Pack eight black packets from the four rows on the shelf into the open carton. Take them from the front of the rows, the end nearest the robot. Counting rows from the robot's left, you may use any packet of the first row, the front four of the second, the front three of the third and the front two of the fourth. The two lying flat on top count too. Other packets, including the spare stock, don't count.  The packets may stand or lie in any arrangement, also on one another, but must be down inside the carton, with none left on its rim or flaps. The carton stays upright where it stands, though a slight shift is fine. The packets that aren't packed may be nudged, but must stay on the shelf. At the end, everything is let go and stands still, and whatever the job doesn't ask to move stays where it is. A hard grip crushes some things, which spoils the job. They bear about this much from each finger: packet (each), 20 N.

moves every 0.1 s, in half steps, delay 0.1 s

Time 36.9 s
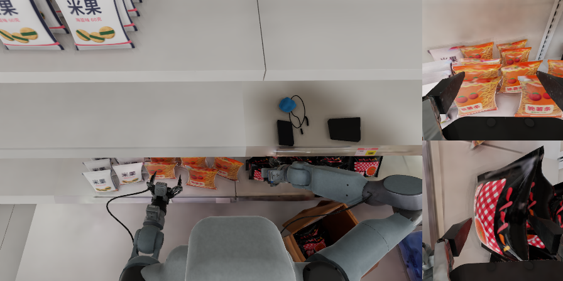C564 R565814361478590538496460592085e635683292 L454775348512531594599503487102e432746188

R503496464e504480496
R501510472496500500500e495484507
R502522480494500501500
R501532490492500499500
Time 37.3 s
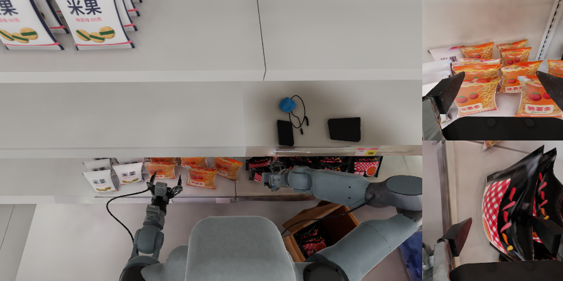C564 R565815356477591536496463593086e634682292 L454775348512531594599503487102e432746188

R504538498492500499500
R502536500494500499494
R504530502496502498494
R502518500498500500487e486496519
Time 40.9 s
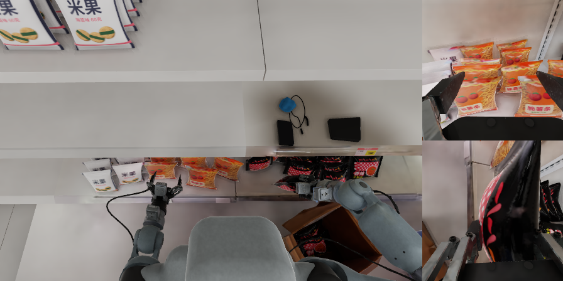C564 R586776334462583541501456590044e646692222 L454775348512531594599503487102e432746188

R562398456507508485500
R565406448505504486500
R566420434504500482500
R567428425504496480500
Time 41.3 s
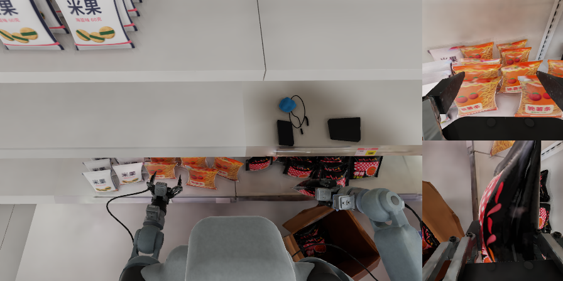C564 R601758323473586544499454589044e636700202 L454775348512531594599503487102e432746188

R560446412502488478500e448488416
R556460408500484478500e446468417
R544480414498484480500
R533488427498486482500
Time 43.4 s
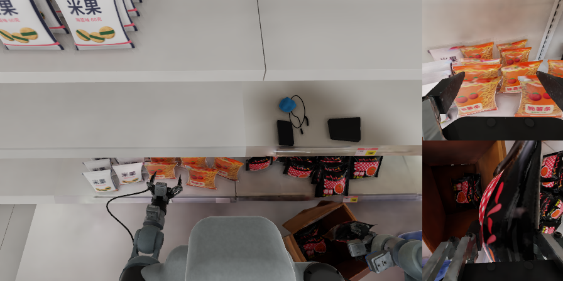C564 R622763280487593535466463586045e608689169 L454775348512531594599503487102e432746188

R503624464490494497500
R500630482489496495500e522520516
R497630490485496493500e551500531
R498634474477498492500
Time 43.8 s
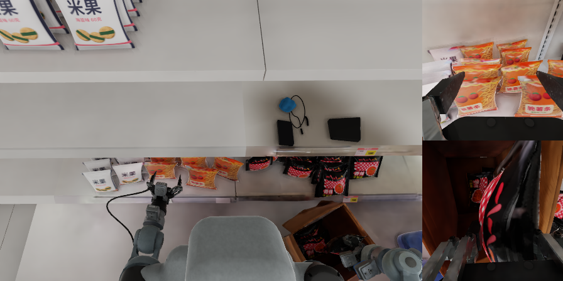C564 R624788275492596526460473588045e610694171 L454775348512531594599503487102e432746188

R503634472473500486500
R503632472470500485500e587516576
R503632470468498485500e598514599
R507634465464498483500
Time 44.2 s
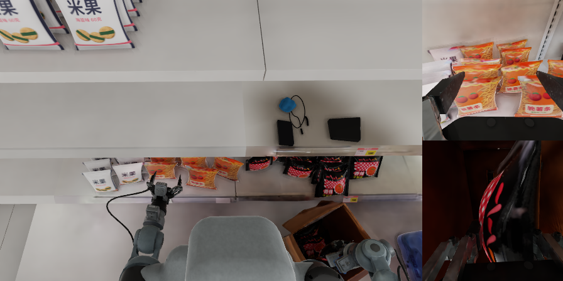C564 R626815269504600507459495591045e624699185 L454775348512531594599503487102e432746188

R504630474469500487500
R501628486475500488500
R505606486483500492500e530554586
R507586489492498497500e511544553
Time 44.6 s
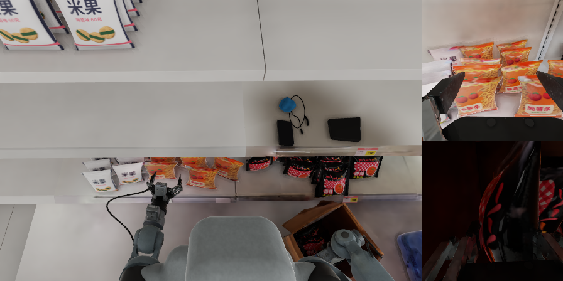C564 R626839265512599489460515590045e635708203 L454775348512531594599503487102e432746188

R509562491
R505546491
R502526496498500500518
R498514502500500500518
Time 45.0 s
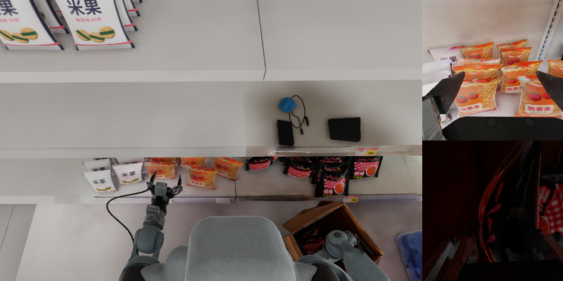C564 R628848263513598487459518590049e636714209 L454775348512531594599503487102e432746188

R498506504502500500513
R498504498
R498504498
R498504498
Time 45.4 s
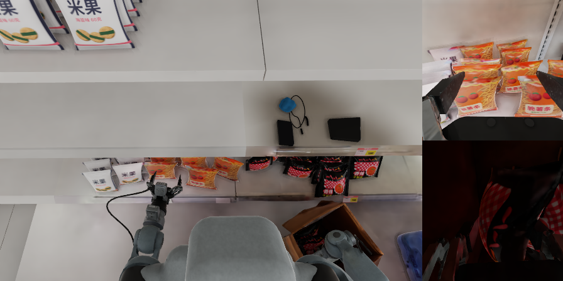C564 R628849264513598487459517590062e635715209 L454775348512531594599503487102e432746188

R498502498
hold
hold
R496480504
R495458507
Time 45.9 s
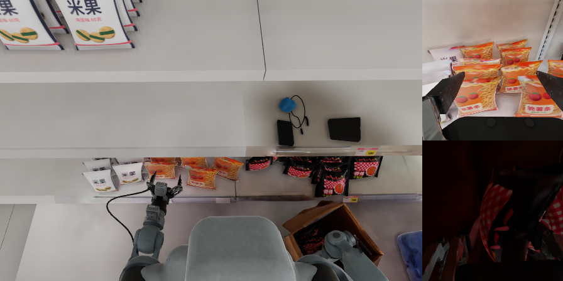C564 R627848264513598487459517590062e636713208 L454775348512531594599503487102e432746188

R493424511500500502500
R489402515502500502500
R488384523511502505500
R486376521517504508500e493412442
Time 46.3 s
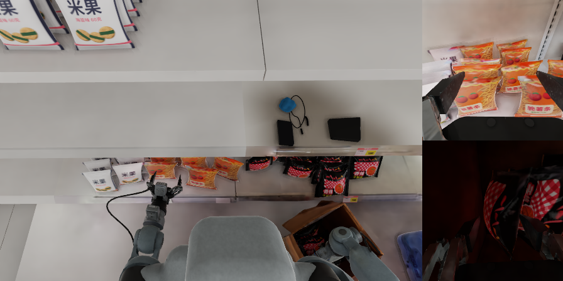C564 R625830267510599490461514591062e637702204 L454775348512531594599503487102e432746188

R490370521521506510500e468424417
R488370521521506510500
R490368523521506510500
R492368527523506510500
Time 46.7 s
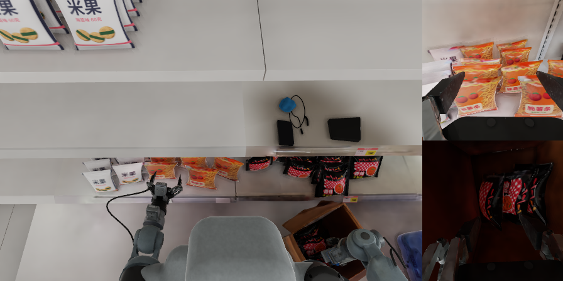C564 R623805271502600504465497594062e629691188 L454775348512531594599503487102e432746188

R494366527523506510500
R494368525523506508500e442462443
R506376542521508506500e469462469
R511384555519510506500
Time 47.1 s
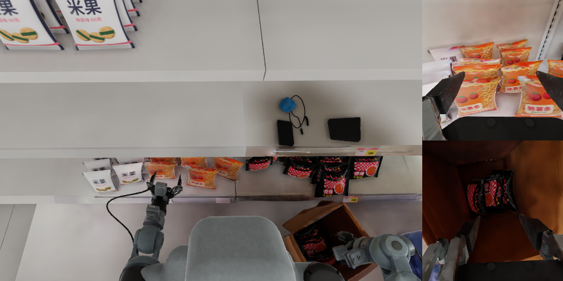C564 R621779277494598519472480594062e620686178 L454775348512531594599503487102e432746188

R532420585514512503500
R548452606510516501500
R553482620506516501500e594486600
R557500619502516500500e589478612
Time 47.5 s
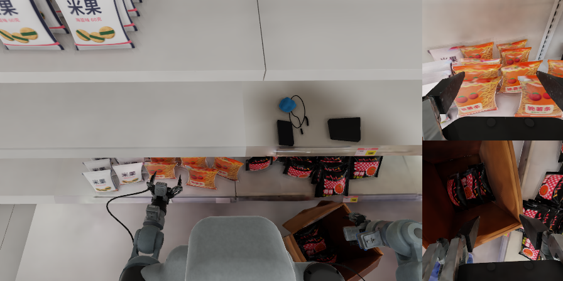C564 R628767297494596528483471594062e628685188 L454775348512531594599503487102e432746188

R557514613498516498500
R557516615500516498500
R551528616500514500500
R547538616500514500500
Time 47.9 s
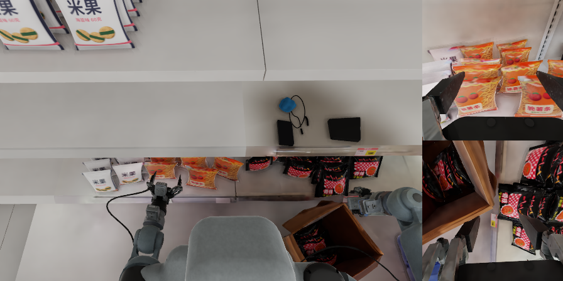C564 R639771321498596528492472596062e642683211 L454775348512531594599503487102e432746188

R538560607500512500500
R531576598502510500500
R521594578500508500500
R514602567
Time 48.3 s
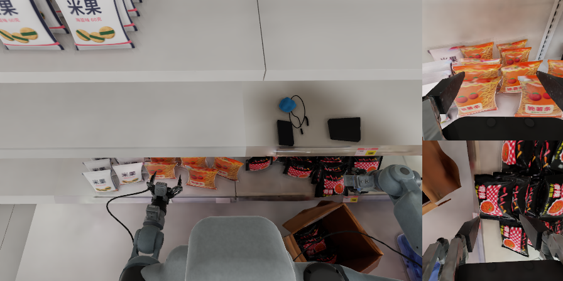C564 R644784342500595531499469595062e648682233 L454775348512531594599503487102e432746188

R508594547498502500500
R505582536
R504562522500502500500
R499544514
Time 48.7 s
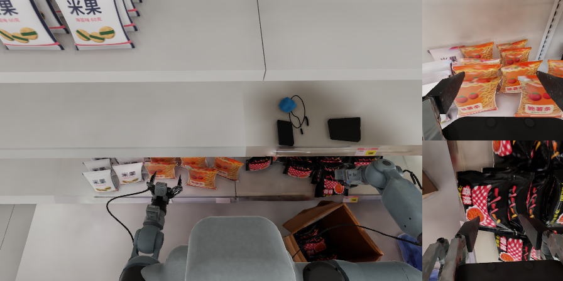C564 R644800352500595532500468595062e649681249 L454775348512531594599503487102e432746188

R502524504
R498510500
hold
R496502498
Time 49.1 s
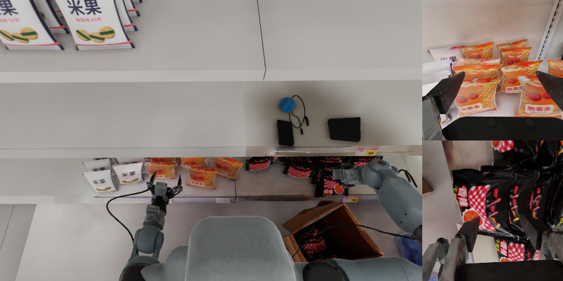C564 R645803352500595531501469595062e649682254 L454775348512531594599503487102e432746188

R496502498
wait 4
R500520502494496499500
R500540502488494499500
R504552498484494499500
R513556491484496498500
R514546479484498498500e489494551
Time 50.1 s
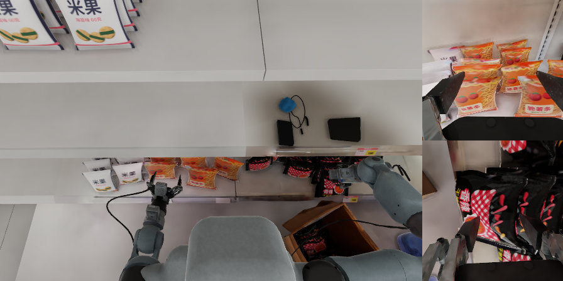C564 R644812352499598522496478597062e647683262 L454775348512531594599503487102e432746188

R511536469486500499500e490488539
R513532465482500498500
R510538457478500496500
R509536463480500498500
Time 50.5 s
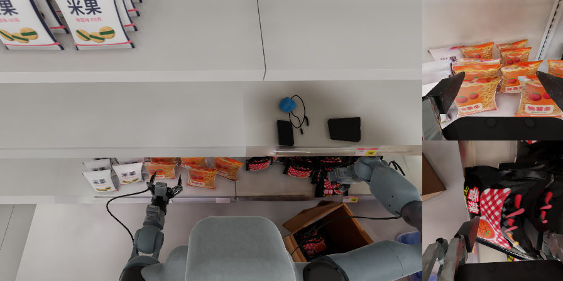C564 R645819346500599510496490599063e645683270 L454775348512531594599503487102e432746188

R508524475486500499500
R508516481492500499494
R506512483494500499494e495494513
R506508483496500498487e497492510
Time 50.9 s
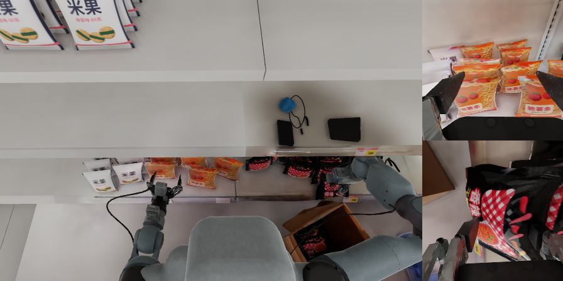C564 R645821345499600506496494600061e643683275 L454775348512531594599503487102e432746188

R507506485496500498487
R507506485498500498487
R507506485498500498487
R507506485498500498487
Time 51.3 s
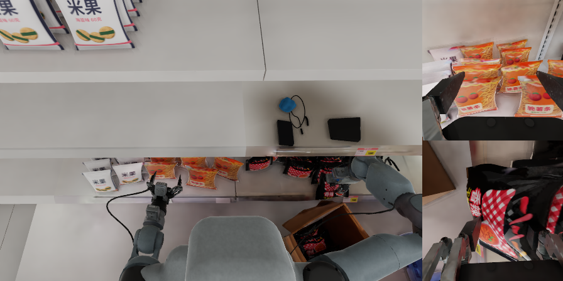C564 R645821345500600505496495600056e643682276 L454775348512531594599503487102e432746188

R507506487498500498494
R507506487498500500494
R507506487498500500494
R507506487498500498504
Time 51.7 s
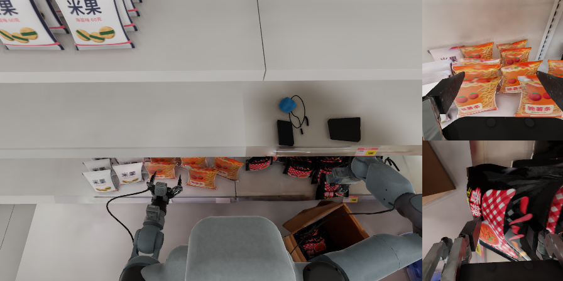C564 R645821345500600505495495600056e643682276 L454775348512531594599503487102e432746188

R507506487
R507506487
R507506487
R507506487
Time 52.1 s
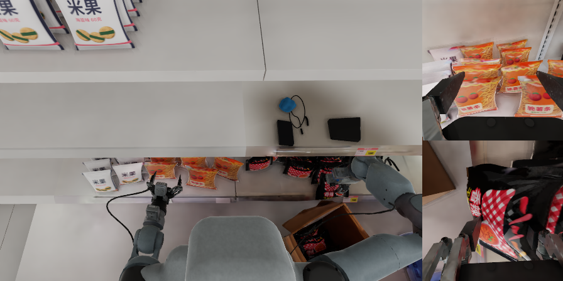C564 R645821345500600505496495600056e643682276 L454775348512531594599503487102e432746188

R507506487
R507506487
R507506487
R507506487
R507506487
R507506487
R507506487
R504504496
R501500506
R500500504
hold
R502496502
R502490500
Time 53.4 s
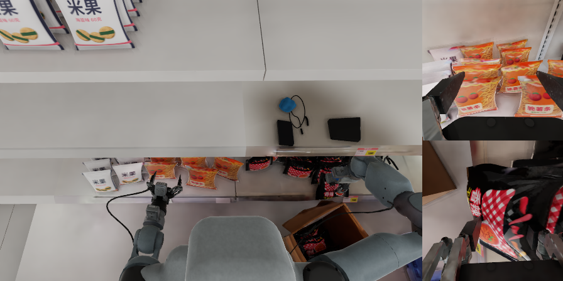C564 R645821345501600504496496600056e643682277 L454775348512531594599503487102e432746188

R502486500
R500484500e500484498
R502482502500500500504e500484498
R502482502
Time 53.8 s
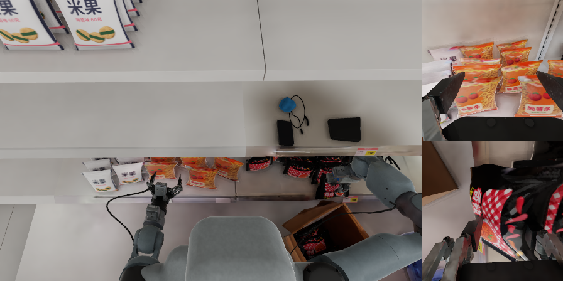C564 R645818344501600504496496600052e643681276 L454775348512531594599503487102e432746188

R500482502500500500504
R502480500
R502464500506502501504
R502450502510502501500
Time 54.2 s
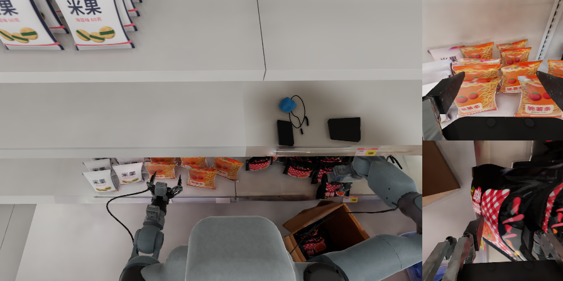C564 R645814344501600504496496600049e644679271 L454775348512531594599503487102e432746188

R498438504522502502504
R493432509534500503500
R492418505542502502504
R488404505545502504500
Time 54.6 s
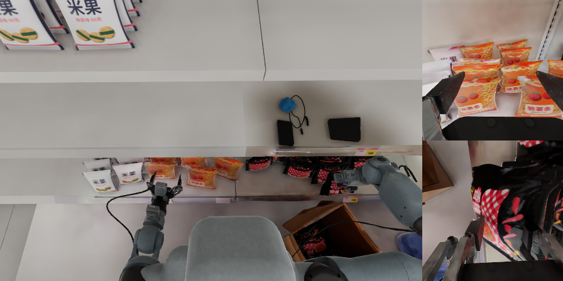C564 R647801344501597524497476597047e648681249 L454775348512531594599503487102e432746188

R484384505538504502500
R488372503532506501500
R491362507524506500500
R498360500518508498500
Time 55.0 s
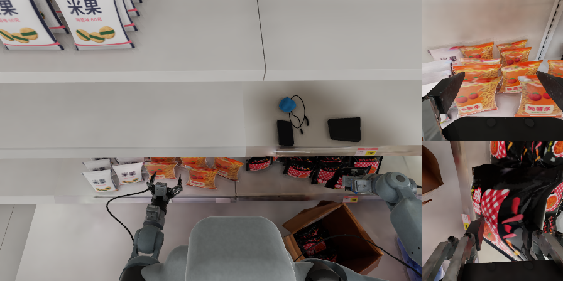C564 R646778342502590543502457590046e646689223 L454775348512531594599503487102e432746188

R491362487514504497500
R483370469512500499504
R463396443508492499500
R446420421504484500500
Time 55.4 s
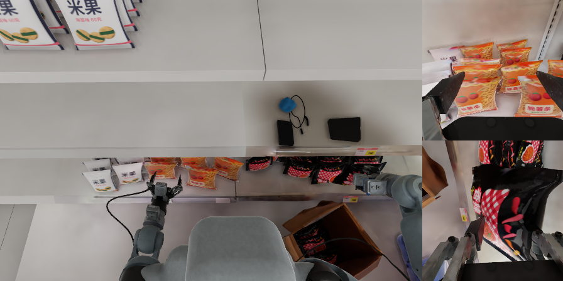C564 R643754335503587549501451587046e641696208 L454775348512531594599503487102e432746188

R431454404498478502500
R428476400496476502500e450494414
R428496396494476503500e445474411
R432504396492476501500
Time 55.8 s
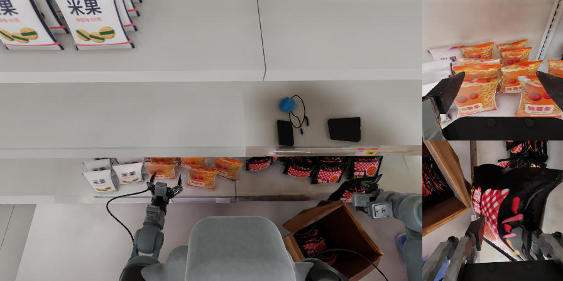C564 R628749315493589546488454588046e631697193 L454775348512531594599503487102e432746188

R441506411494478501500
R449504426496482500500e450454436
R463502445496488500500e461436451
R476502456496492498500
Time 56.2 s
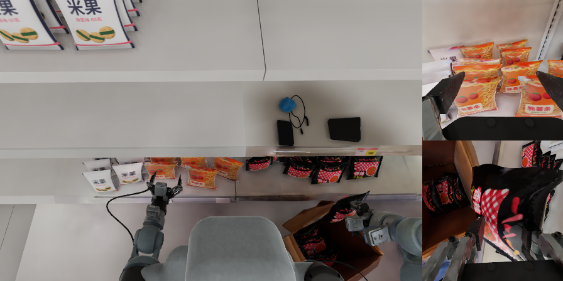C564 R617750299486590541477457587046e622692180 L454775348512531594599503487102e432746188

R490500481
R497498494e495486494
Re502486500
hold
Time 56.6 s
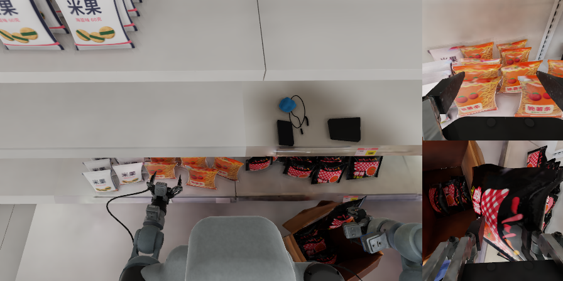C564 R616750296486590540475458587046e619688177 L454775348512531594599503487102e432746188

hold
hold
R502510484498496498500
R505524467494494497500
R507554447489490495500e478468480
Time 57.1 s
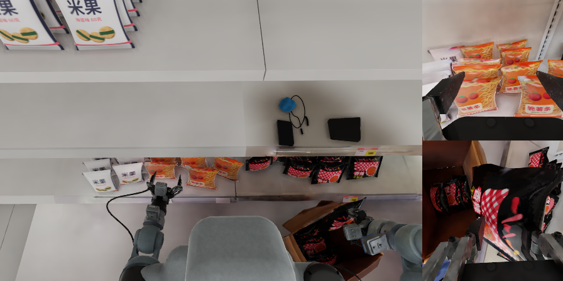C564 R616752294486591538472459587046e618686176 L454775348512531594599503487102e432746188

R506576435485488493500e476466480
R499602444481490494500
R493616469483490494500
R487626489486492495500
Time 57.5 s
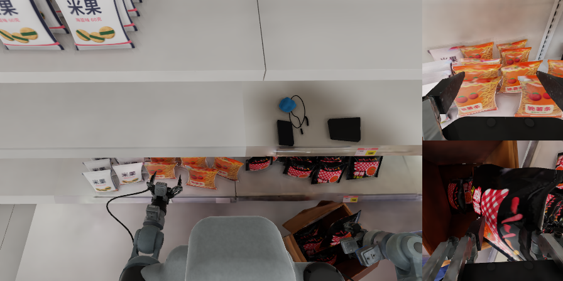C564 R618771284490596528463471588045e618684176 L454775348512531594599503487102e432746188

R490626497486494495500
R490626501486496495500
R492628503487498495500e572504582
R494624501489500495500e568502588
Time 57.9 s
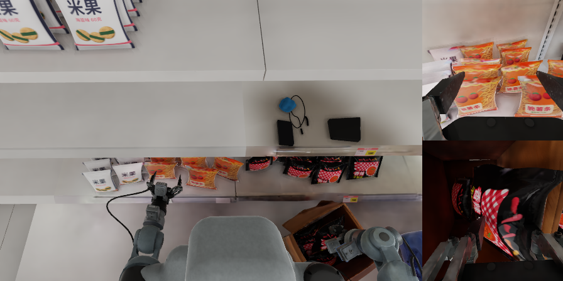C564 R616796285493598520459479589045e629687188 L454775348512531594599503487102e432746188

R498620496487500495500
R498598498492500497500
R502578502
R502558500
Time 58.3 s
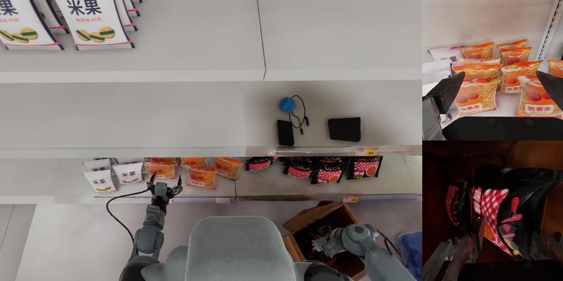C564 R615816286495599515459484590045e639689203 L454775348512531594599503487102e432746188

R504542502e520500546
R504524502498500498519e515496531
R504514498498500498519
R502506498500500500514
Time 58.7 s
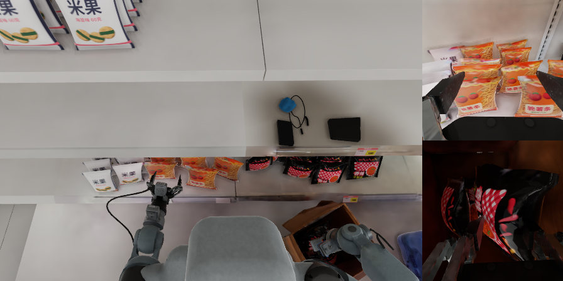C564 R615822286496599514459485590059e642689210 L454775348512531594599503487102e432746188

R502502498
R504502500
R506502499
R504502498
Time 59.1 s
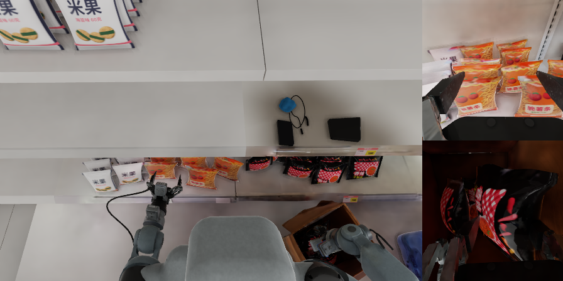C564 R615822286496599514459485590063e642689209 L454775348512531594599503487102e432746188

hold
hold
R502478496
R503456494
R501420494
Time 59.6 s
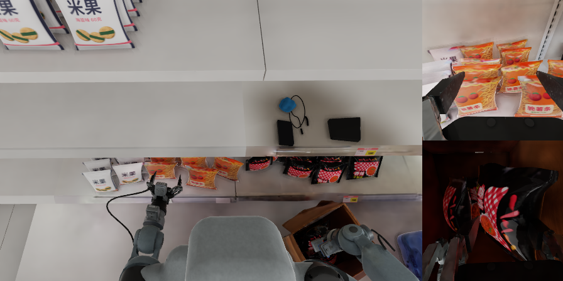C564 R616818285496599514459486590063e640688205 L454775348512531594599503487102e432746188

R501396494502502500500
R500376500508506503500
R503366506513510505500
R507364509513512505500e441478425
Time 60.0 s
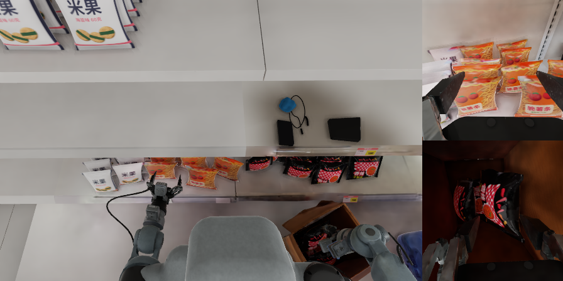C564 R616795283494598517464482591063e631686190 L454775348512531594599503487102e432746188

R505364514513512505500e446480441
R508378543514516505500
R507392574514522505500
R504434610514522505510
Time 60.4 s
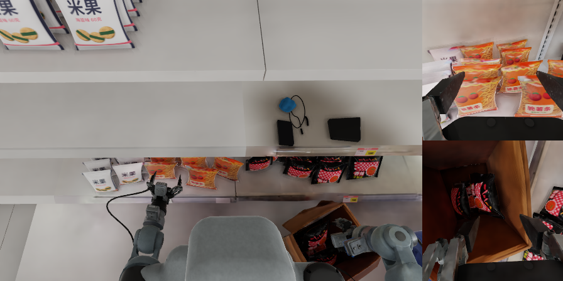C564 R617771291491596526477473593063e627684185 L454775348512531594599503487102e432746188

R500472631513522505510
R496502633509522507512e581498617
R494516631507520507507e574490624
R492536625507520505507
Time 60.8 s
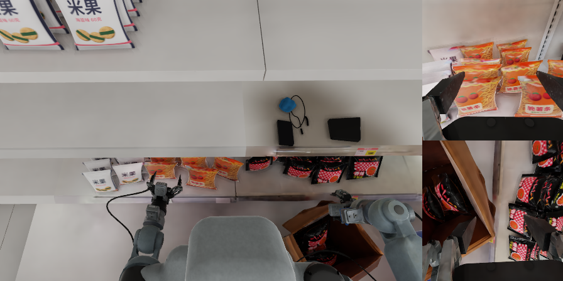C564 R616769318492593535494465593076e639686204 L454775348512531594599503487102e432746188

R489548622507520505500
R482564610504516504500
R484574606504516502500
R479584594502514502500
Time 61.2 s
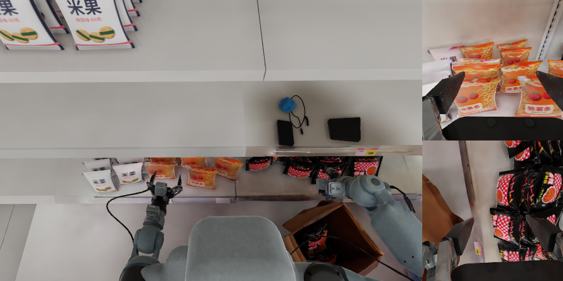C564 R612780343494591541507459591080e648683231 L454775348512531594599503487102e432746188

R480592586502512500500
R484584570500510500500
R489574555500508500500
R496554541500508498500
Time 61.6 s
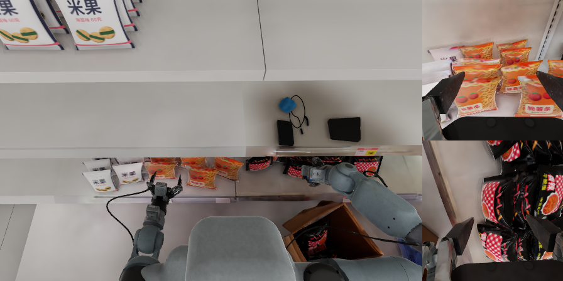C564 R607795359496590544514457589080e648681255 L454775348512531594599503487102e432746188

R496540526
R499518512
R502508504
hold
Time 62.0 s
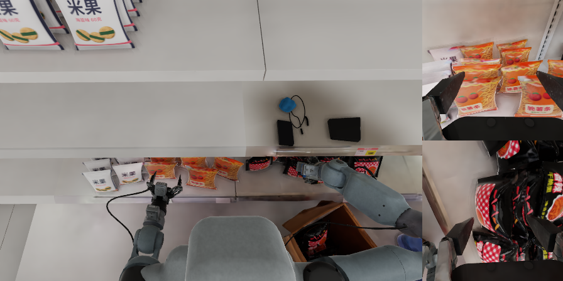C564 R607800362498590543515458589080e647681264 L454775348512531594599503487102e432746188

hold
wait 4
R501516506
R503534512496500502500
R505548512492500501500
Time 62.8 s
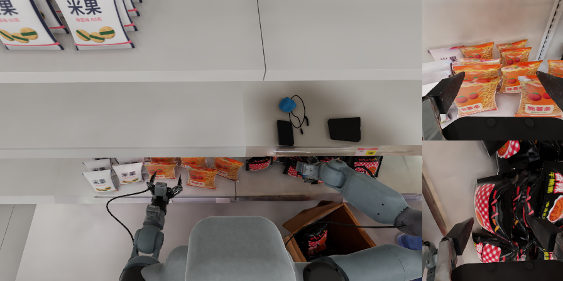C564 R606804363496591542516459590080e646682267 L454775348512531594599503487102e432746188

R511554515492500501500
R509552505492498501500
R512546495490500499500e482494546
R505542489488500501500e480490546
